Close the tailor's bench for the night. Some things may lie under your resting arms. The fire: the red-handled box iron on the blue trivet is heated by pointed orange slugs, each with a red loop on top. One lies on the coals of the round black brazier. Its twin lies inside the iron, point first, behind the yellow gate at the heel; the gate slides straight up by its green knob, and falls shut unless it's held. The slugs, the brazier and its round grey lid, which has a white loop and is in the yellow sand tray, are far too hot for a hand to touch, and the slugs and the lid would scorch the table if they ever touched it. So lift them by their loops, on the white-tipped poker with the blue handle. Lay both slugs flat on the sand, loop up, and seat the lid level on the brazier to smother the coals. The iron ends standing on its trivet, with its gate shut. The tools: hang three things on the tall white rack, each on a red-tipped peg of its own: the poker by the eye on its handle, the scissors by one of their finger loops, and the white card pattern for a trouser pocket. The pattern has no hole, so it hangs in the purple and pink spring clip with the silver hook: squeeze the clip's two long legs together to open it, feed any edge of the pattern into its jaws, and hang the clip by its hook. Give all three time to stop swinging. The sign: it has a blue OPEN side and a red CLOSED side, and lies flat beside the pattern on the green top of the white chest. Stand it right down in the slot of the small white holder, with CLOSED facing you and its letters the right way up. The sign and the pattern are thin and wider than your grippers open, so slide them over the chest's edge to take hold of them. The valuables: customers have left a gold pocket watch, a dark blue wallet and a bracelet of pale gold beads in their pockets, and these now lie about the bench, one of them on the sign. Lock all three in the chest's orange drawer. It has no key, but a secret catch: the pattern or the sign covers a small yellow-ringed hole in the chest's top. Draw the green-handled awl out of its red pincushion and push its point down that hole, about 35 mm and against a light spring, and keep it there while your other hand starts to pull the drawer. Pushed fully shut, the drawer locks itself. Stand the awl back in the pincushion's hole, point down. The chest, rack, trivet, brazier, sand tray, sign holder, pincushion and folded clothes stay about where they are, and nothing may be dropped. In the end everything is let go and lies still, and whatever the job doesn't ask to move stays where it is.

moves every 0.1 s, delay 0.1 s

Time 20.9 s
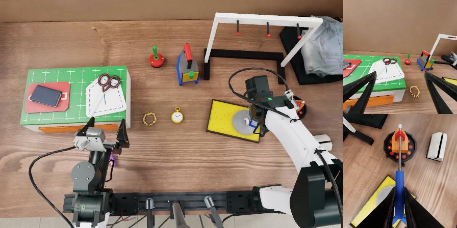C571 R587703317548585521541500409016 L453677309512506599599488489095

R501491500502500496490
R501492500503500497490
R501494501502500498490
R501497500
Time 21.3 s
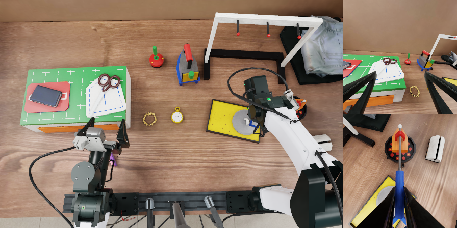C571 R587701317550583523541500409016 L453677309512506599599488489095

hold
hold
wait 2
R486498494500494500490
R473495488500488500490
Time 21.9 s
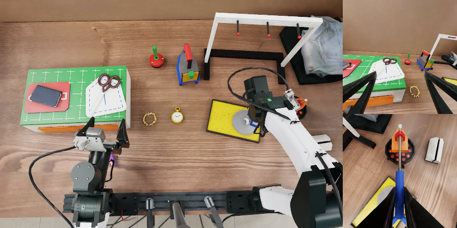C571 R587700317551583523542500409016 L453677309512506599599488489095

R470494485500487501490
R470501479498487500490
R469508476496486500490
R471510477496487500490
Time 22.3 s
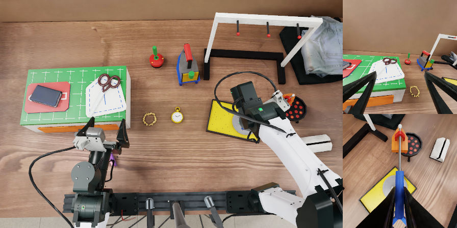C571 R576696315546582534556503417016 L453677309512506599599488489095

R471511477497487500490
R469513476497486499490
R473514477496487499490
R474516477497488499490
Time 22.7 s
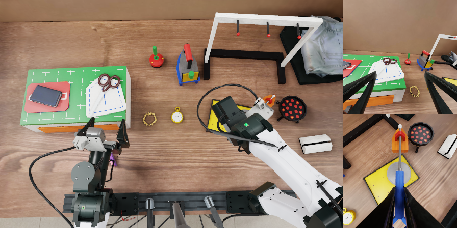C571 R563696309538583541571503429016 L453677309512506599599488489095

R473518477497487499490
R475519478497488498490
R476521479497488498490
R474524479497488498490
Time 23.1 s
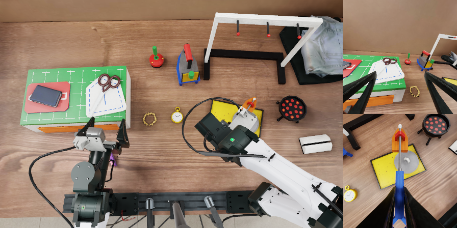C571 R552698304530583547582503442016 L453677309512506599599488489095

R477526481497489498490
R480529482496490498490
R484529483496491497490
R487529484495491497490
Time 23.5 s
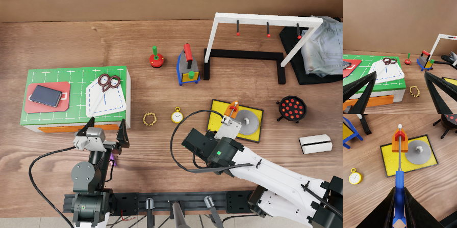C571 R541703299522583551589504455016 L453677309512506599599488489095

R491527486495493497490
R498522488495496497490
R503523491494498497490
R506524493494500498490
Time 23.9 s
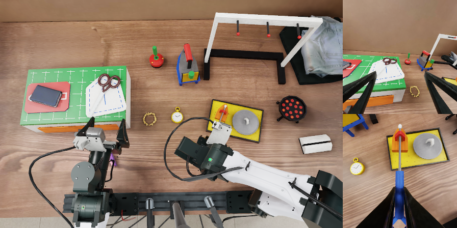C571 R536707297518584552592504462016 L453677309512506599599488489095

R507525494494500498490
R509525494493500498490
R510524494493500497490
R511523494494500497490
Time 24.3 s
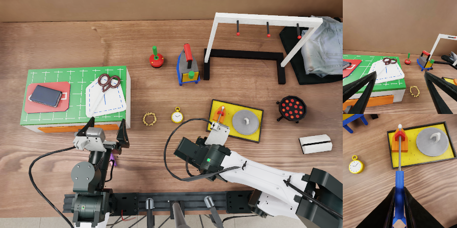C571 R535710297516584551592505462016 L453677309512506599599488489095

R511523494494500496490
R510521494494500496490
R510519494495500496490
R511516494495500496490
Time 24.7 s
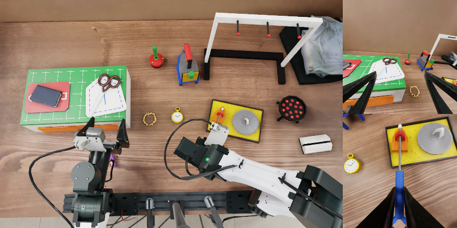C571 R535713297517585550592505461016 L453677309512506599599488489095

R511515494495500496490
R510515494495500497490
R511514494495500497490
R508511495496499497490
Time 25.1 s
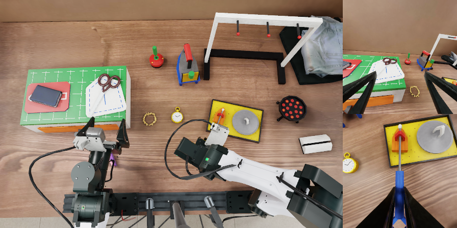C571 R536714296518586549592503461016 L453677309512506599599488489095

R504506497498499498490
R501504499
R501502499
R501501499
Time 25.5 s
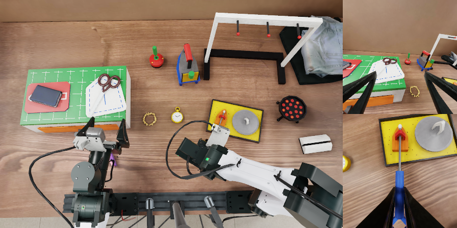C571 R538716295519586547592501461016 L453677309512506599599488489095

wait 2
R499501497
R497501495499499500490
R496500494
R496500493
R495500491
R495500493
R496500495
